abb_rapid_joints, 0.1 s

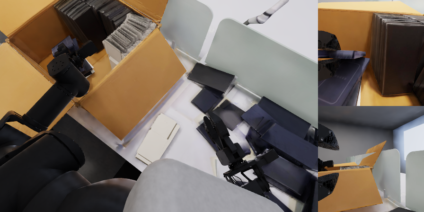R joints -13 -55 53 -123 -128 3 9, 373 35 290, 49 87 -2, -3 -1 -100, 48. L joints 19 41 18 -103 -23 65 -11, 318 748 149, 35 76 -54, -9 -55 -83, 14. Camera 132 63 900, 27 20 -94, 59 -81 0
T_ROB_R: MoveAbsJ [-13.3,-54.6,53.0,-123.3,-128.4,2.7,8.8], vmax, fine, tool0;
T_ROB_R: g_MoveTo 48.4;
T_ROB_L: MoveAbsJ [19.0,41.1,18.4,-103.3,-23.0,65.2,-11.5], vmax, fine, tool0;
T_ROB_L: g_MoveTo 14.0;

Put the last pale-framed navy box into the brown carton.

T_ROB_R: g_MoveTo 49.7;
T_ROB_L: MoveAbsJ [18.9,41.0,18.3,-102.9,-23.0,65.0,-11.3], vmax, fine, tool0;
T_ROB_L: g_MoveTo 7.7;
